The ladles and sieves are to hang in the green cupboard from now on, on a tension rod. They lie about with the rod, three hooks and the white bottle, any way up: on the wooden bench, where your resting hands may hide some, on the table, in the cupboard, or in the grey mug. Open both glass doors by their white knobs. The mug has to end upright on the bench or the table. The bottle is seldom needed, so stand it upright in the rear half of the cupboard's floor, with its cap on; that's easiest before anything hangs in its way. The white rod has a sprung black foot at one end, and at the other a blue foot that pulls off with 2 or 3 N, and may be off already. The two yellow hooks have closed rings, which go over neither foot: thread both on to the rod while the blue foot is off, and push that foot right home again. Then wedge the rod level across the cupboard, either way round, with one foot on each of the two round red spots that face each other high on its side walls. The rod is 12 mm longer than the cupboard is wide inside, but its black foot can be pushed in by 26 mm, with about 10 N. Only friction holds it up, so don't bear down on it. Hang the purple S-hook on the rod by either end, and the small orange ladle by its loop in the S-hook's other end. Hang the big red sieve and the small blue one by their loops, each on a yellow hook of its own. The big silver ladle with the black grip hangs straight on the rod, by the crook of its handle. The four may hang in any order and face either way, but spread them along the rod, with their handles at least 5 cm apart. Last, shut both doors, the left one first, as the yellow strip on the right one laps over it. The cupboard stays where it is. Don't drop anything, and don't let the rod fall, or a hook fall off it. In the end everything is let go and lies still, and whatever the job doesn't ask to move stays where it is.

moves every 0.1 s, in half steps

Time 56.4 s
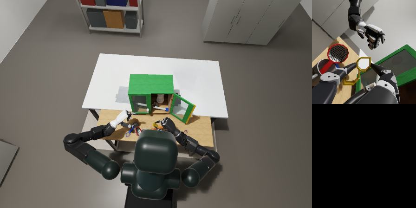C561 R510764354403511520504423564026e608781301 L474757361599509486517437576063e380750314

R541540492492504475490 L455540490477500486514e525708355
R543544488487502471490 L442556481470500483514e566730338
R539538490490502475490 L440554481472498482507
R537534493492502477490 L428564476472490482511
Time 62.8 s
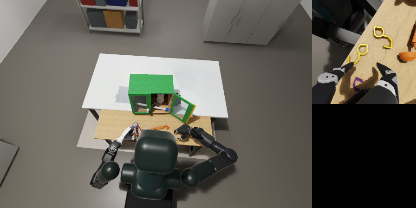C561 R552804347469594484452499588044e625758299 L478788350598482505495501600073e412803267

L492484503e477488508
Re497512494 L494488501
Re497512494 L496492500
L496496500
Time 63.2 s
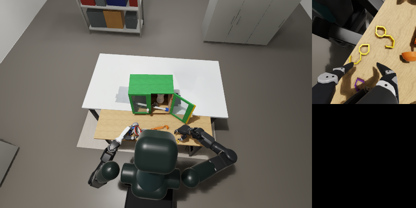C561 R553805346469594483452500588044e625759298 L477786350598482505495500600073e409801268

hold
hold
hold
hold
hold
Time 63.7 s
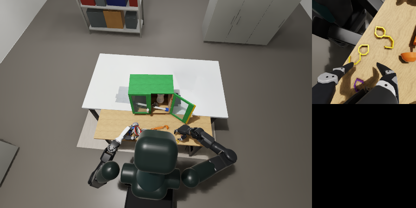C561 R552804346469594483452500588044e624759298 L476786350598482505495501600073e409801268

hold
hold
L496488500
L492474501
L482454500
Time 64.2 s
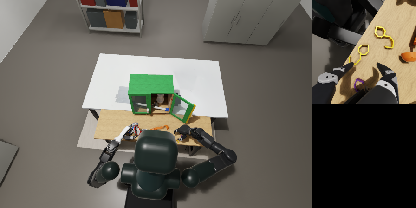C561 R552804346469594483452500588045e624759298 L475783350598481506495502600073e407800269

L474440498
L462432497505500506490e428452524
L453432496507502509490e410434526
L451458492512504525490
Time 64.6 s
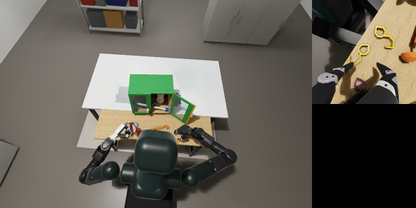C561 R552804346469594483452500588045e624759298 L468770350599484505495500600073e395791272

L449480492515504537490
L453490490515506539490e414404508
L457492490515506539490e416396507
L461498491514506541490
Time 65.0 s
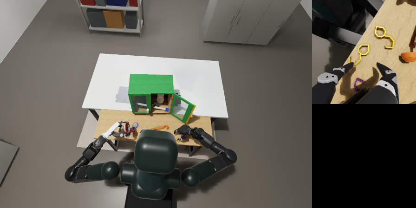C561 R552804346469594483452500588045e624759298 L459767349600508501500488599073e380775274

L465500491512508541490
L469500491512508539490
L473502492514508539490e459408510
L475506494512510539490e463408513
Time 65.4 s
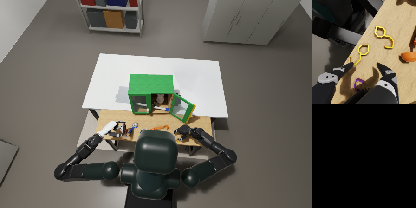C561 R552804346469594483452500588045e624759298 L453767348594534499508480598073e372759276

L476512496510510541490
L476514498510508539490
L478516498509508537490
L476522500510508539490e487434515
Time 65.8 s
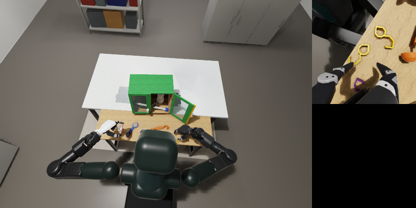C561 R552804346469594483452500588045e624759298 L448769348582558497519477595073e368747278

L476524500510508539490e489434517
L474526502510508539490
L474526506511508537490
L472532506509508537490
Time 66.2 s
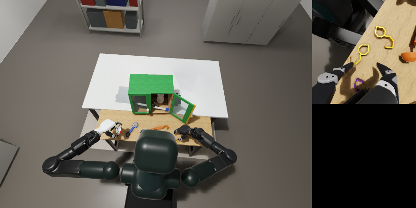C561 R552804346469594483452500588045e624759298 L443775348563577499531476592073e367738281

L473536508509508537490
L473538510509506537490
L473540510509506535490
L475544510509506535490
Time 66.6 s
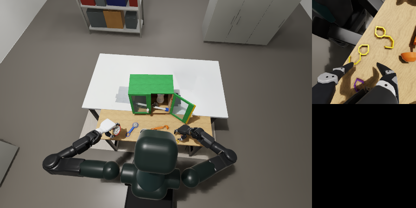C561 R552804346469594483452500588045e624759298 L437782350543590503540478589073e367736284

L475548512509504535490
L481550514507504536490
L485552513507506536490e514570521
L493552515507506534490e520584518
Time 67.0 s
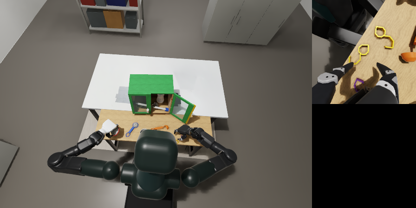C561 R552804346469594483452500587045e624759298 L430793353512599509549486586073e369745288

L499556514507502532490
L501556512507502532490
L505554510507502532490
L505550506507498534490e545600512
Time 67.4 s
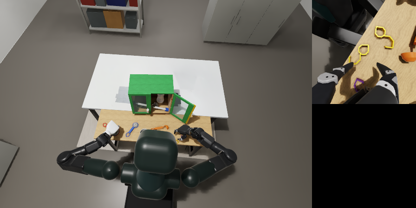C561 R552804346469594483452500587045e624759298 L427803356485598516552494585073e374759292

L506548503505496532490e555610505
L514548499502496518490
L512546495499498508490
L503538494
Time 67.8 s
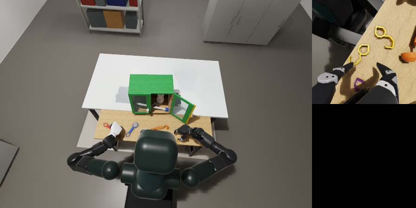C561 R552804346469594483452500587045e624759298 L429810357473594519552497586073e381773292

L499530494e520538474
L500524496e522538472
L500524496
L500520496
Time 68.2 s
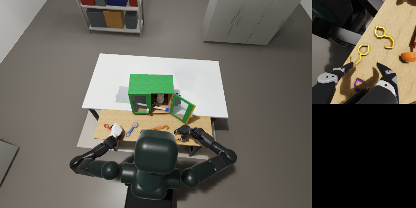C561 R552804346469594483452500587045e624759298 L429815357473594519552498586073e384778289

L498518498
L498518498
L498518498e513520485
L500514498e513518487
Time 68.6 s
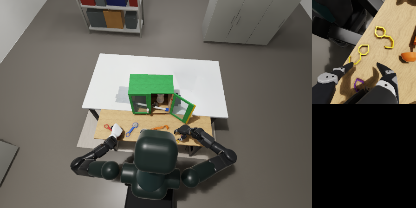C561 R552804346469594483452500587045e624759298 L429817357472594518552498585073e385780287

L500508498
hold
hold
hold
L498502500500500502521
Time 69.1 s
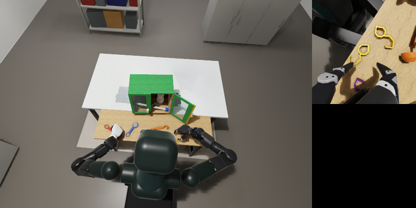C561 R552804346469594483452500587045e624759298 L429818357472594518552498586073e385781286

L500502500500500502521
L500500500500500502513
hold
hold
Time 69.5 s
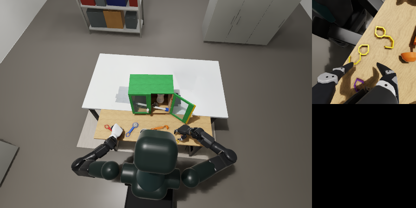C561 R552804346469594483452500587045e624759298 L429818357472594519552498586083e386781286

hold
hold
L498488498
L497476494
L497450492
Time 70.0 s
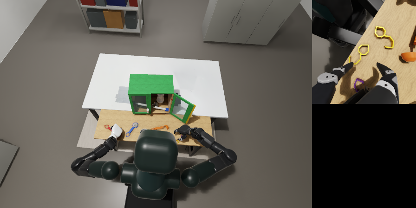C561 R552804346469594483452500587045e624759298 L428816355471594517551500586083e385780286

L495430492
L504430504507500485500
L513444513510498473500
L516460517509496467493
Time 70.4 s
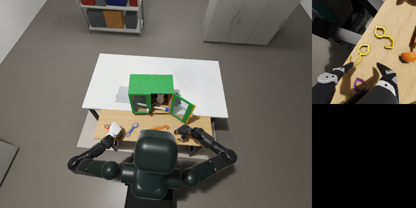C561 R552804346469594483452500587045e624759298 L431804356483597520551491586083e382776288

L517472515507494463493
L517482513503494464492e511524471
L517488511501492462494e521538470
L523492510500492460493
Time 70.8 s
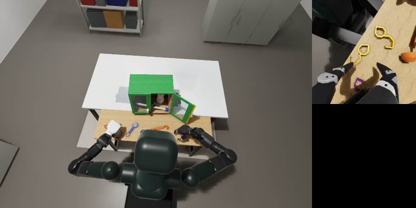C561 R552804346469594483452500587045e624759298 L435800358509597521543477587074e383779283

L523496510500492460495
L525496510501492462494e532542475
L525498508499490462500e540548474
L531498507500492458494
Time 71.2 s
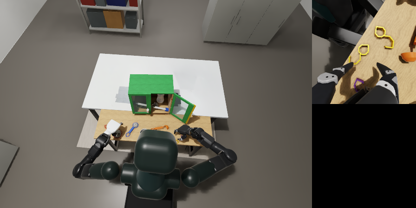C561 R552804346469594483452500587045e624759298 L441799360533592522532467589064e389786279

L531498507502492460495
L529498507501490462494
L531496505500490460500e554546475
L531494507502488460494e560548475
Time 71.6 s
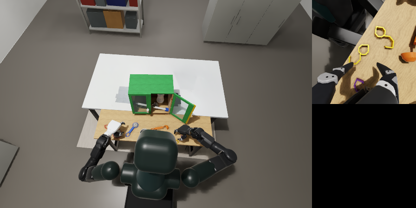C561 R552804346469594483452500587045e624759298 L447798361555580525517460590055e397793275

L533494509504488459500
L531492511504488459495
L531492511502486460500
L531490511505486461494
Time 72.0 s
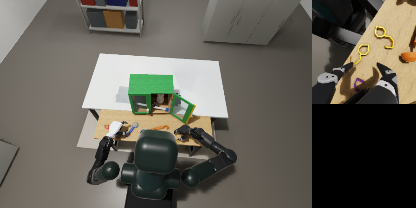C561 R552804346469594483452500587045e624759298 L453796363572561532499455589046e408801271

L533490513505486461500
L531488515503484462495e583536489
L532486517502484460500e591534490
L532482521504482459495
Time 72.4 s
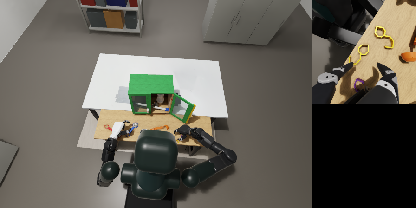C561 R552804346469594483452500587045e624759298 L460794366581541541478456587038e423807269

L532482523505482461500
L534480525502482460500
L535480527500482460500
L537478531500482460500
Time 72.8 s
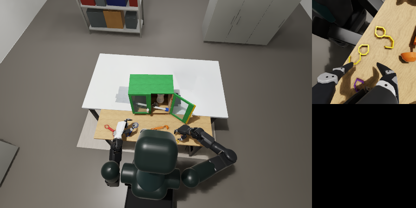C561 R552804346469594483452500587045e624759298 L465791371583519553457463582035e439810269

L539476533500482460500e606506517
L545476536500484460500e608500522
L546474540498484460500
L550476544495486462500
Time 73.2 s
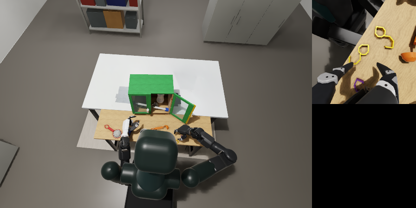C561 R552804346469594483452500587045e624759298 L474787378579499561440478577035e458811273

L550478542495488466500
L541480532498492474500
L534486525496494482500
L528490522497496486500e516496519
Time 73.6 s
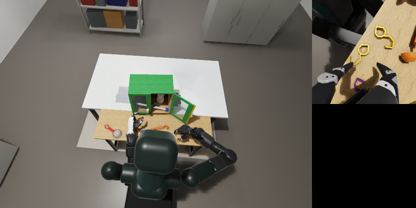C561 R552804346469594483452500587045e624759298 L481785383575488566433490574035e469808277

L528490520497498488500e506498518
L524494516497500492500
L515494513497498492500
L513494511497498492500
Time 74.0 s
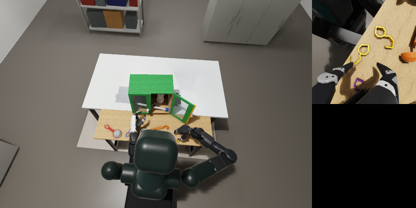C561 R552804346469594483452500587045e624759298 L485784386574486566433495574035e471808280

L513494511497498492500
L513496511497498492500e497500510
L513496511497498492500e495500510
L511498507
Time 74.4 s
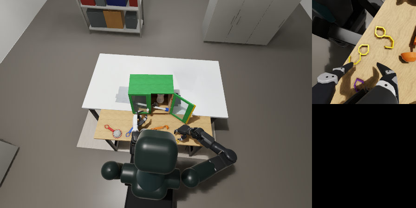C561 R552804346469594483452500587045e624759298 L488783387572484567432499573035e472807281

L502498504
hold
hold
hold
hold
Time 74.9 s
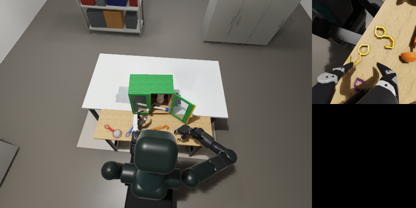C561 R552804346469594483452500587045e624759298 L488783388572484567432499573035e472807282

hold
hold
L507496507
L515492513
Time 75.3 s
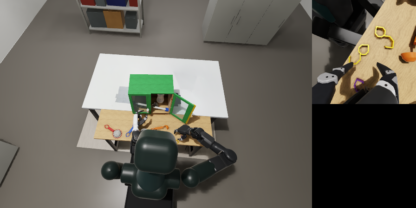C561 R552804346469594483452500587045e624759298 L488783389572483567432500573035e473807283

L524490518
L526490520
L524492518
L520494516e498498518
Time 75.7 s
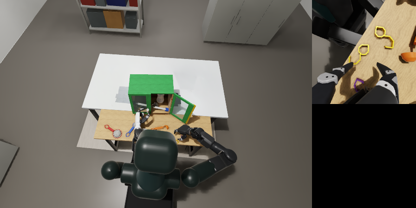C561 R552804346469594483452500587045e624759298 L493781392572483567432500573035e475806286

L511496509500500500493e493500513
L504498504502500502493
L498500500500500500487
L500500500500500500487
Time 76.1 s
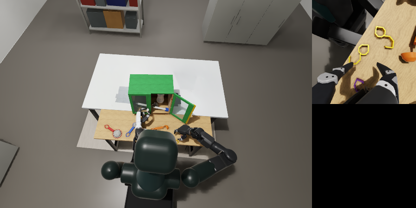C561 R552804346469594483452500587045e624759298 L494781393572483568431500573018e474806287

L500500500500500500493
hold
hold
hold
L497500492502506498500
